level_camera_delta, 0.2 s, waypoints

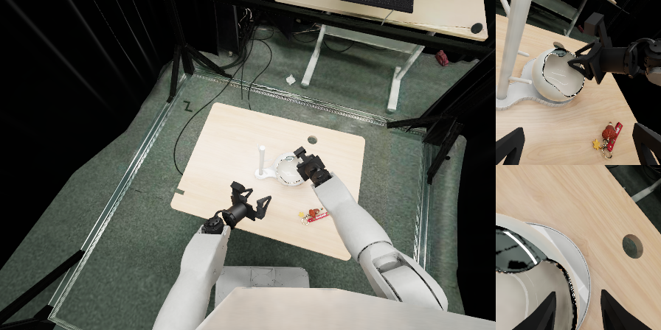R 231 973 439, -14 70 70, 80 -33 49, 38. L 31 859 254, 69 34 64, 71 -51 -49, 89. Base. Camera 1064, -1 92 40, 100 1 0

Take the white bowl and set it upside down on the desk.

R500501502500500500502 L500500500
